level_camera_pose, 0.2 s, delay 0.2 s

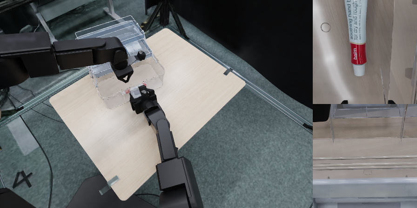R -81 681 456, -47 23 85, 88 0 48, 66. L -133 616 486, 4 100 3, 47 1 -88, 27. Camera 744, 0 86 50, 100 0 0
R480670364453523585588500548066 L467654372504600503547501412027

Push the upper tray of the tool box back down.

R480671364455526585588500547056 L457635379516597519546510412012
